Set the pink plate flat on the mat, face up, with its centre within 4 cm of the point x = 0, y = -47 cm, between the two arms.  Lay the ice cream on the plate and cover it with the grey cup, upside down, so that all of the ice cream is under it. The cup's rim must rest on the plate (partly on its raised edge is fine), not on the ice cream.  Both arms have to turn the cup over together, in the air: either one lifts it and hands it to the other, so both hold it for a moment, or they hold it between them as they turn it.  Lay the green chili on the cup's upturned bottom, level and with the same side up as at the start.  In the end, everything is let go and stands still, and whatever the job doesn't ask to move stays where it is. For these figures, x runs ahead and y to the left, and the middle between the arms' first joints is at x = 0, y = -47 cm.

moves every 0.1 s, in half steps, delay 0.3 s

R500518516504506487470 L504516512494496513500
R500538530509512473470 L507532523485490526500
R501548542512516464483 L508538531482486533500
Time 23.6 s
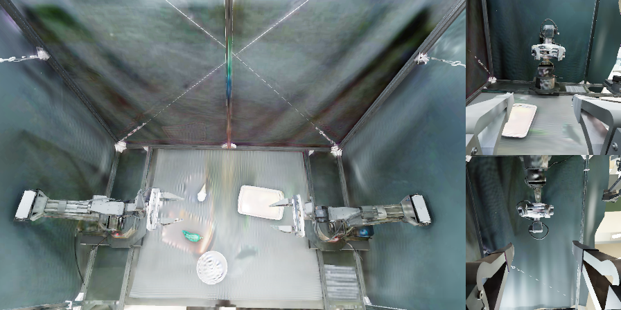C563 R536735306400503496504498400068 L456733311600499502498503600068

R500544546511516462500 L510536533480486535500
R500548548509516461500 L510536531478486535500
R498546547509514461500 L512534533478484535500
R500546548509514461500 L512536533478484535500
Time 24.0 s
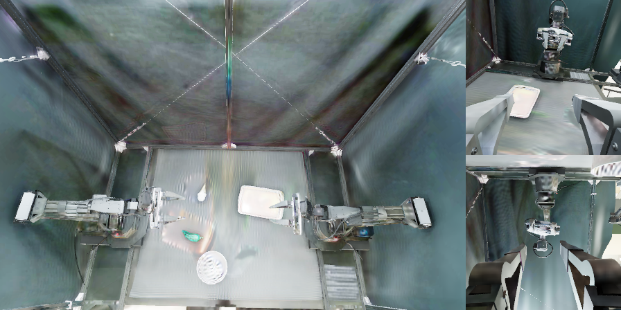C563 R537744312403523504497503400038 L457741315598518508490512599068

R500546548507512461500 L512534533478484533500
R500548548503512459500 L510532531476482531500
R498546551501512460500 L510534531476482531500
R498546549499510458500 L510532531478482531500
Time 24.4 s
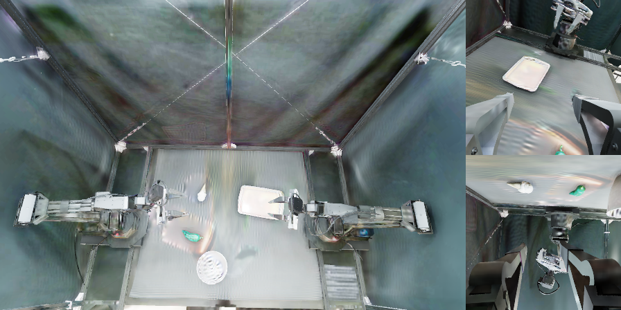C563 R538755321413547513490511401038 L457749321590541513477522595068

R498546549497510458500 L512530533478482531500
R498548551495510458500 L512530531478480529500
R498550551493508459500 L512530531478480529500
R498546551491506461500 L512528531478480529500
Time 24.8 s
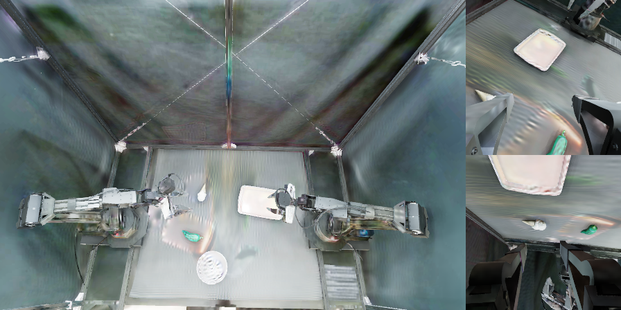C563 R539766329430569518487513402038 L458757325578561514461529587068

R498546551489506461500 L510530533478480529500
R498548551485506462500 L510530533477480527500
R497548553483506464500 L512528533477480525500
R497550555481506464500 L512528533477480527500
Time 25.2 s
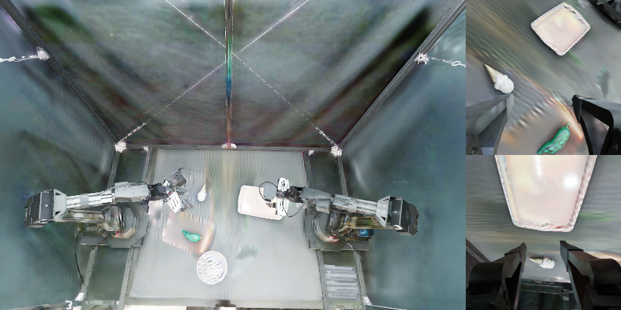C563 R540777338452586516487511401038 L459765330561578513444532576068

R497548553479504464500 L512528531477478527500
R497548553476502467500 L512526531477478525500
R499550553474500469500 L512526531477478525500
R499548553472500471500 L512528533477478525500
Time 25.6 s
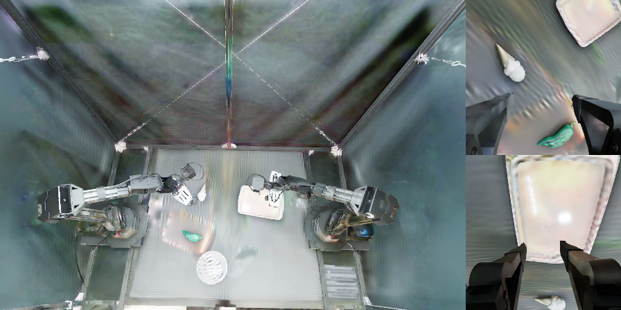C563 R541788346476597506486502401038 L459773335544590507428530563068

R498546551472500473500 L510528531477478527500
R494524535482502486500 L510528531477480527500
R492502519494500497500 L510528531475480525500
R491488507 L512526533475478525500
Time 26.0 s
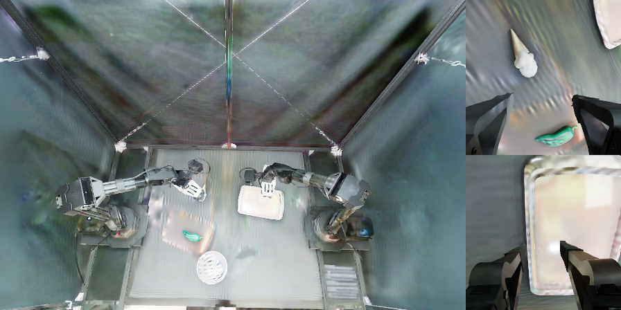C563 R542799355496599488485488402038 L460780339526596497416524548068

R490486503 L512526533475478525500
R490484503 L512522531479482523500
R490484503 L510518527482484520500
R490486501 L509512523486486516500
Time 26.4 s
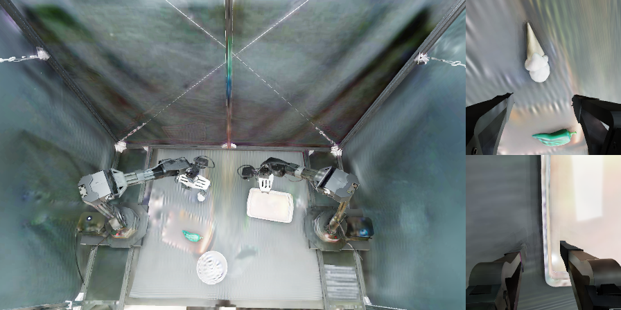C563 R542801357499599484483484403038 L461787344509598483407514533068

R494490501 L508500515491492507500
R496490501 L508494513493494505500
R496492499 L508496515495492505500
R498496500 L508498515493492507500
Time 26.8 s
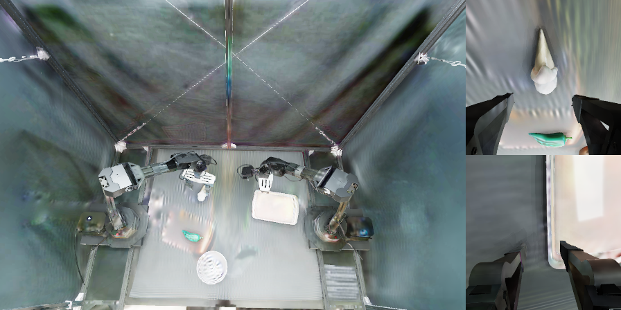C563 R542800357499599484484484403038 L462792347499596473403506524068

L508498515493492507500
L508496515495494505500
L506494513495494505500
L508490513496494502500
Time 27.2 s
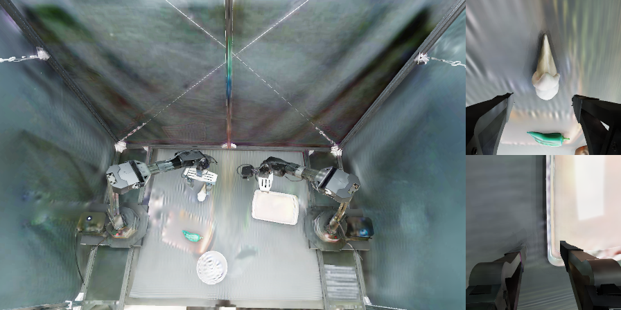C563 R541799357498599485484485402038 L462795348494594468402501520068

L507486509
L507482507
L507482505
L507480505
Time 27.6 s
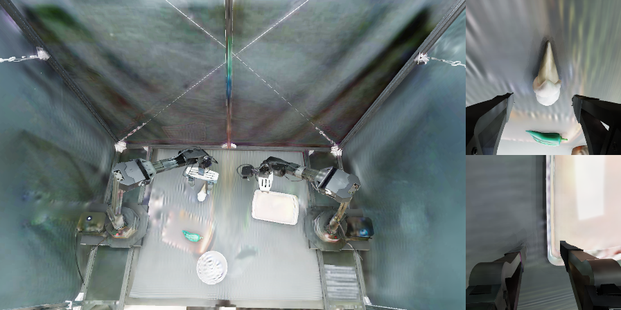C563 R541799357498599485484485402038 L462796349491593464402498518068

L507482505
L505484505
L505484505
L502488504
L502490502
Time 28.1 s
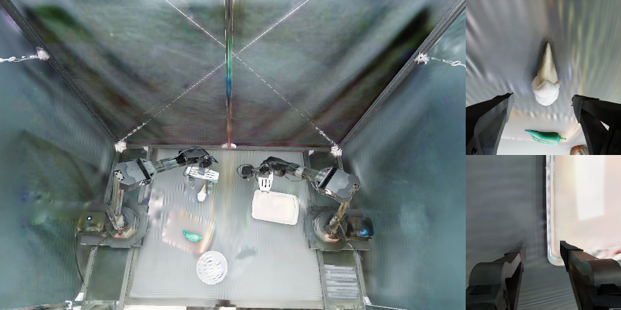C563 R541799357498599485484485402038 L463796350492593464402498517068

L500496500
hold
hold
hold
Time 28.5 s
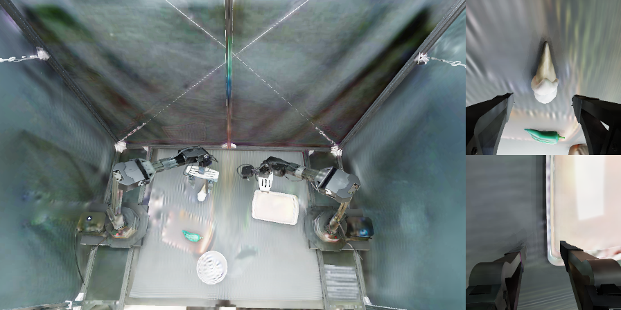C563 R541799357498599485484485402038 L463794350493593465401499517068

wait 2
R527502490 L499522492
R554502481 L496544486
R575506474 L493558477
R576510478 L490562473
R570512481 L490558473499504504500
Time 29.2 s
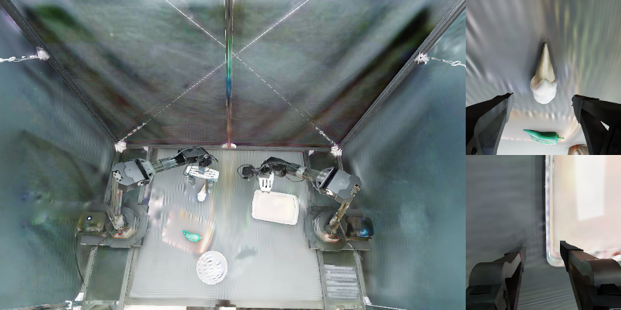C563 R544798356498599486486485402038 L463796350494594466401500516068

R558514482 L490552473497506504500
R540524485496504497500 L491538479497506504500
R525530489496504497500 L492526483497504504500
R517532490 L492520485497504504500
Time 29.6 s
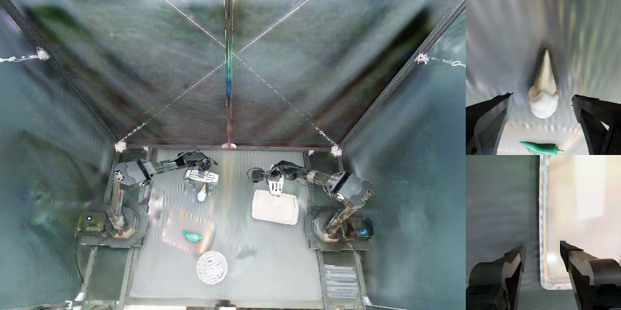C563 R555799353497599486486486402038 L463803348495594467401501515068

R517534490 L490520483497504504500
R517534490496502497500 L492520485497504504500
R515532490 L492518485497504504500
R517532490495502495500 L494514489
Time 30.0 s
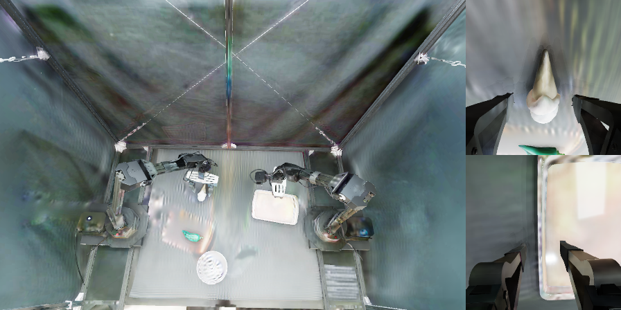C563 R556802352496599486485486402038 L463804348495594467401501515068

R517532490495504495500 L497508492
R517526492495502495500 L498506496
R515520492495502495500 L498502496
R515516492495502495500
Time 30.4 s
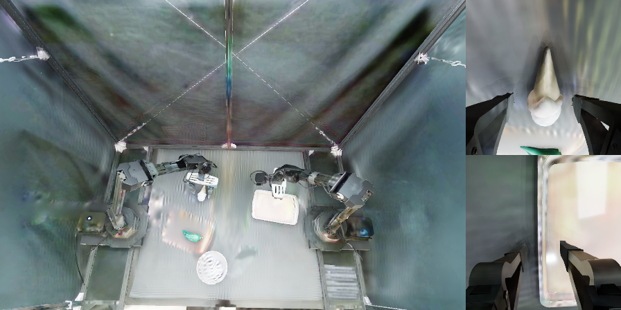C563 R556804351496599486486486402038 L462806346493594466401499517068

R515514492497502494500
R515514492497502494500
R513514492496502497500
R511512494
R506508497
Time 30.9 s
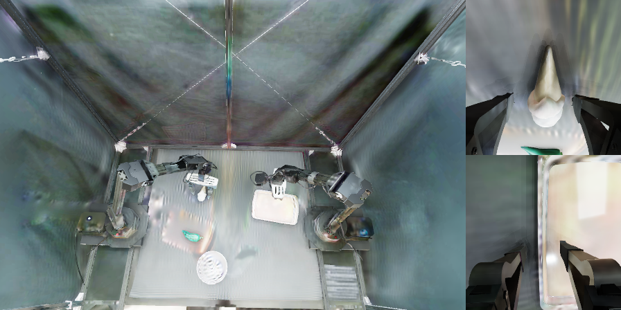C563 R557805351497599486486486402038 L462806346493594465401499517068

R506504499
R504504498
R504502499
R504504499
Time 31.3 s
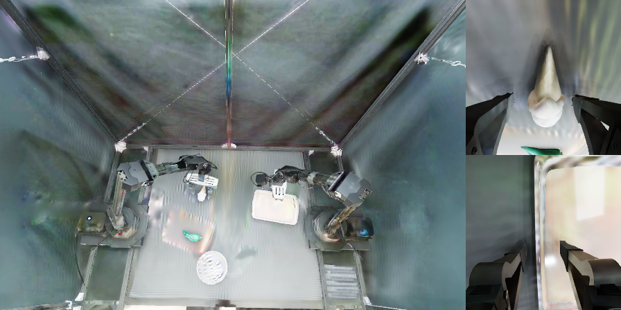C563 R558806351497599485484484402037 L462806346493594465401499517068

hold
R504502499
hold
R504504499
hold
R504502499
hold
R504502498
hold
R504504498500500498462
R504502499500500498462
R502500498500500498477
R498500496500498500492
R498500496500498500493
R498500496500498500493
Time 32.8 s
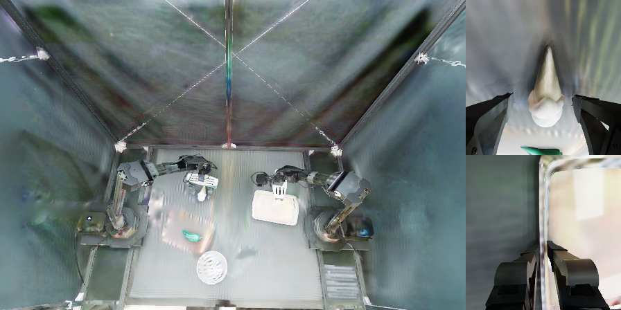C563 R558807351497599485484484403008 L462806346493594465401499517068

R498478498484500502493
R500458498468500504493
R495442507461504507493
R487434512459508509494
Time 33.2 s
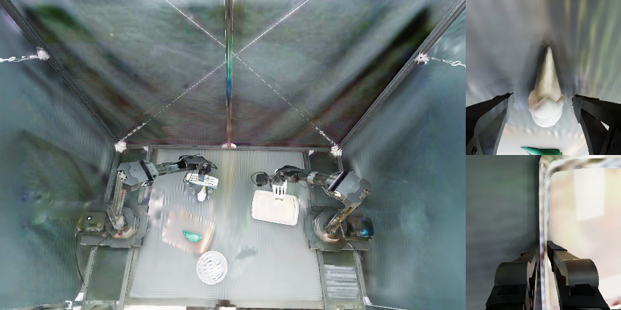C563 R559807349498598481485481403007 L462806346493594465401499517068

R461446495469518510495
R439460478479526511500
R441476477489522507500
R436484474497522506496
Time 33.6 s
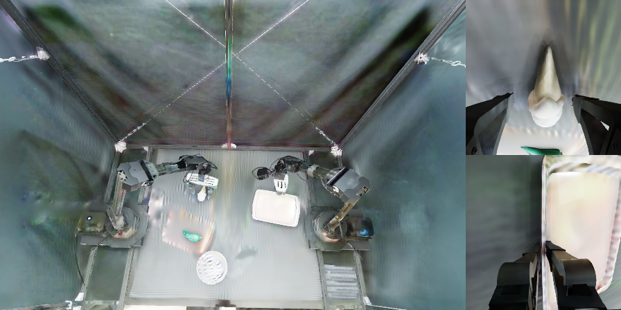C563 R558798348494591458481458411005 L462806346493594465401499517068

R429492469501528504496
R427492467503528506496
R427492465503528506496
R426492461503532506496
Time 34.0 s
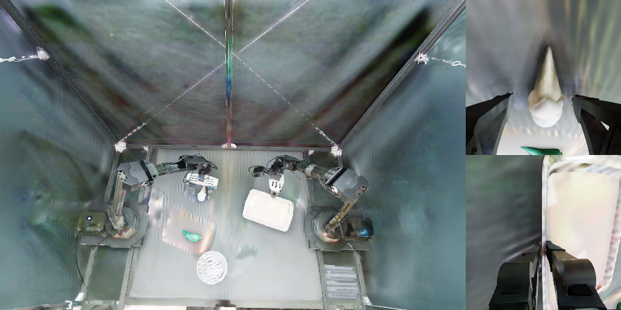C563 R548796343486588455468453418005 L462806346493594465401499517068

R429492465503530506496
R429490463503530506496
R424488461503532506496
R429490465503530506496
